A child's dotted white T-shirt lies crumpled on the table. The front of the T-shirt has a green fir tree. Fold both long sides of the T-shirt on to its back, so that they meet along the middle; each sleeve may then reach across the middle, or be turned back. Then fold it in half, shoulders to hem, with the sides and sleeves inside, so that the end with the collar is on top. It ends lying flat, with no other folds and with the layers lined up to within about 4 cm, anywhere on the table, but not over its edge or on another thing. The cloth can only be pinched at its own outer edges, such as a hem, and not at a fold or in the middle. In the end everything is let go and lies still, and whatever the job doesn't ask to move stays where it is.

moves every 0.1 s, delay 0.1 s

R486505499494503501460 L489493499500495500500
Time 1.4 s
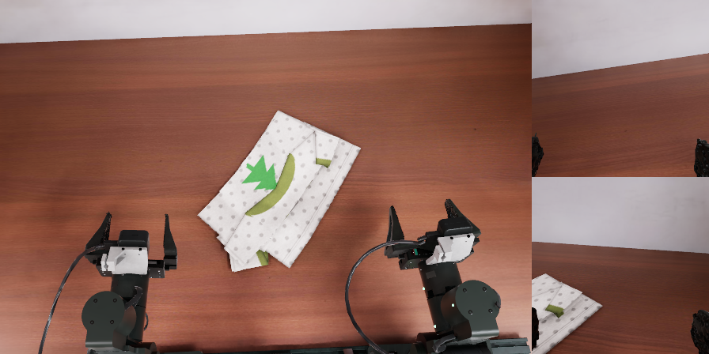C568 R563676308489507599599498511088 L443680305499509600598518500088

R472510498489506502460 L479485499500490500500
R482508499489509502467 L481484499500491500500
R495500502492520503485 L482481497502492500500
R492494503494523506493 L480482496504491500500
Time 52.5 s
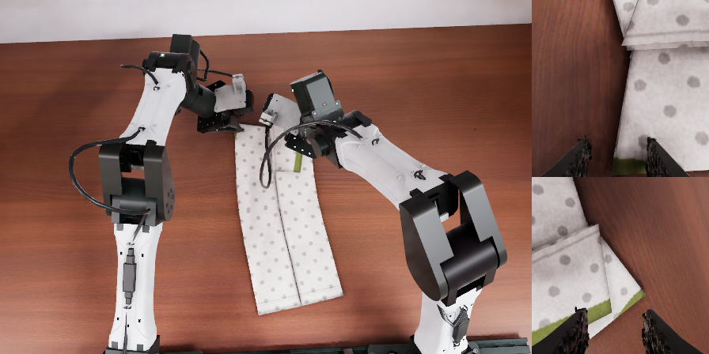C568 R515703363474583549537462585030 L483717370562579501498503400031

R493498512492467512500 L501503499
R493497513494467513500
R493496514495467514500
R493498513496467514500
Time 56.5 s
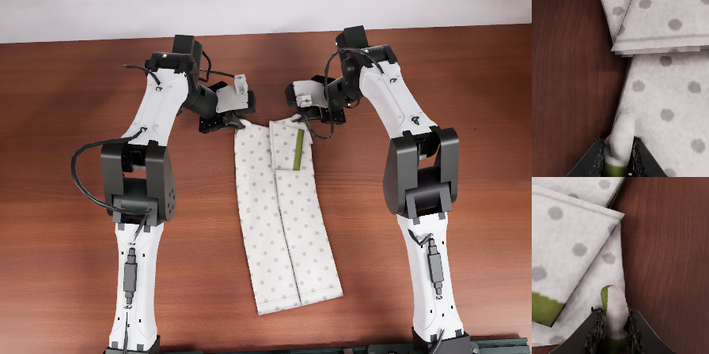C568 R517717374438578501482484597013 L483718370561579501498503400014

R498500500500500501488
R499500500500500501488
hold
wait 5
R499490511505501501490 L499490513508501500490
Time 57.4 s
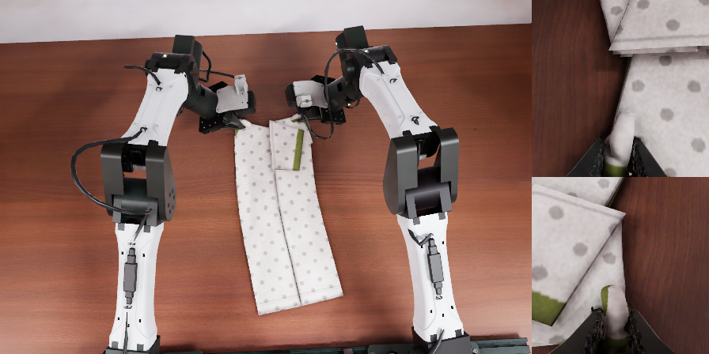C568 R517717374437578501482484597013 L483718370561579501498503400014

R498480523511503501490 L499480527515502501490
R498471534516504502490 L498471539523503501490
R498464540519504502490 L497464547528503501490
R498457543521504503490 L498460545528503500490
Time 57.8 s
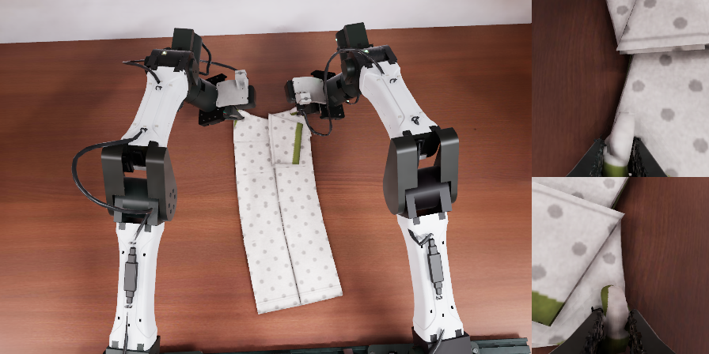C568 R516715381437577511483473595013 L482715379559580513497519402014

R497453545522504503490 L499457544529503498490
R498455543522503504490 L499456543529503498490
R498456544522503504490 L498454540528503497490
R498461541522502505490 L498451537527503497490
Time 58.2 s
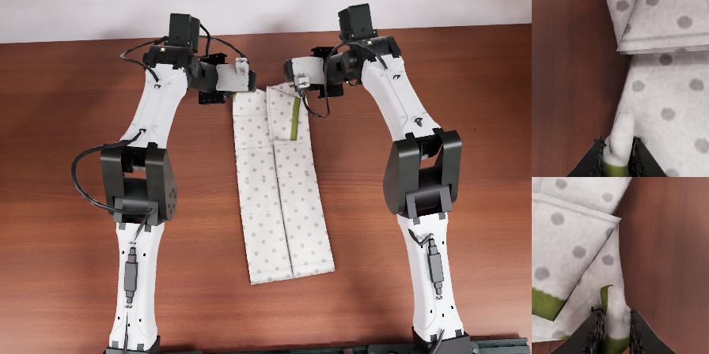C568 R516704394438572531486450586013 L483709393558574535495546411014

R496462540523501506490 L497450537528503498490
R494463531521500506490 L497447531527503498490
R494462525520499506490 L497445526525502498490
R496456503515498505490 L498440502519501499490
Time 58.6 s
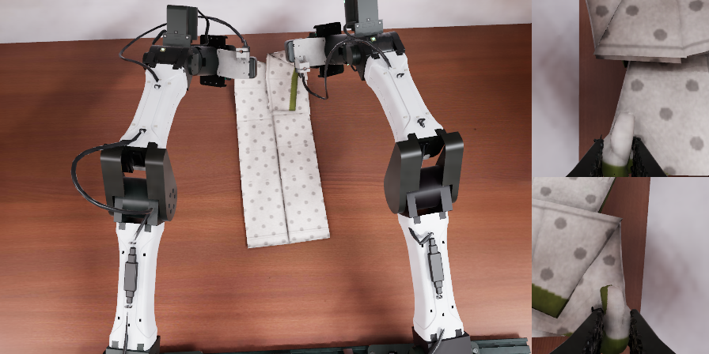C568 R516695407436559550489429570012 L483702405559562552494568427013

R498450482510498503490 L498429482515499499490
R498446481508498503490 L498426482513500499490
R497443492510498503490 L498425493514501498490
R498443483511498503490 L501426482515500498490
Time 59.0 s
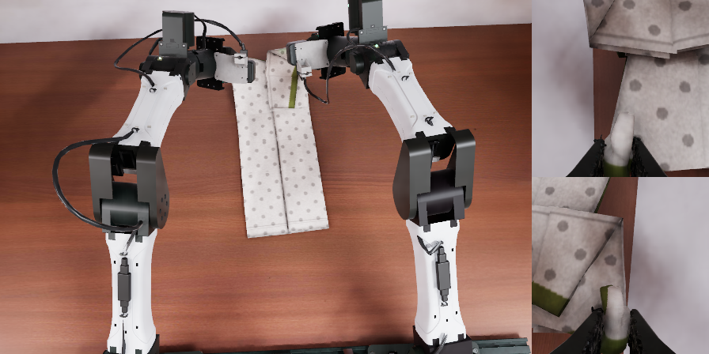C568 R517688403436556553490426566012 L482694401557558558494573432013

R499447466511498503490 L503430464514499498490
R500453471509498503490 L503436468511500498490
R498448472511499503490 L506431471514500497490
R497454470512499502490 L505437469515500497490
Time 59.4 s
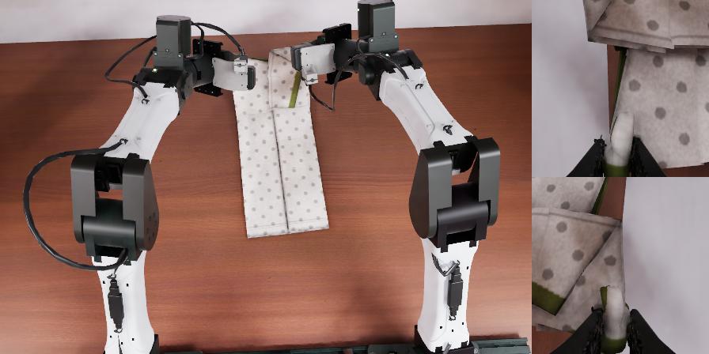C568 R518680394435551557491421561012 L482685392555554563495578438013

R497463461510499502490 L505446460513500498490
R495467472509499502490 L505449471511501498490
R496467471510499502490 L505449470512501498490
R496470467511500502490 L504452466514500497490
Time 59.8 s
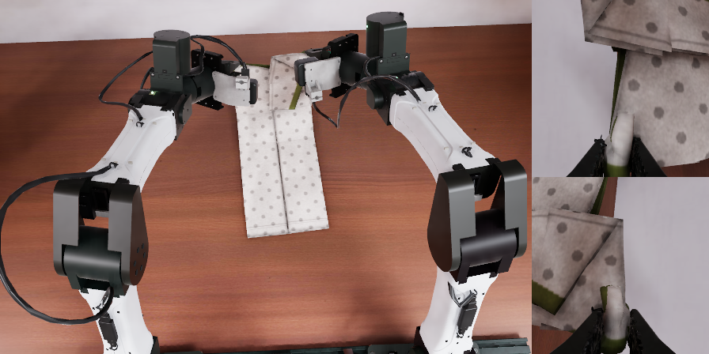C568 R519674383435546561491416554012 L483680382554550567494582443013

R497471460511500502490 L505453457514500498490
R495471471509499502490 L505454469512501497490
R496475471509500502490 L505457469513500497490
R497480467511500502490 L504464465514500497490
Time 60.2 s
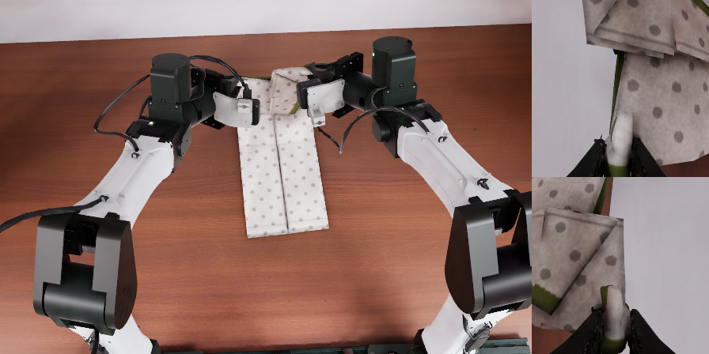C568 R520670372435540565492412546012 L483675371553544572495587451013

R498484458511500502490 L506469455514500498490
R497482470509500502490 L505467468512500498490
R497485471508500502490 L504470469512500498490
R497490468509500502490 L503475466513500498490
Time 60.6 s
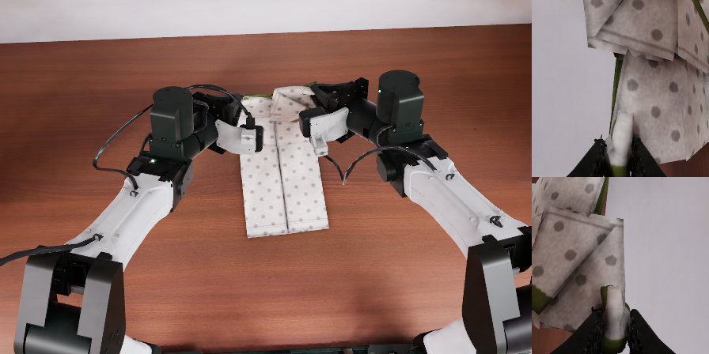C568 R520670360436534569493408538012 L485675359552538577494591459013

R498495460509500502490 L504480457513500498490
R497492472507500502490 L504477469511500498490
R497496474506500501490 L504481471510500498490
R497500472507500502490 L503486470510500497490
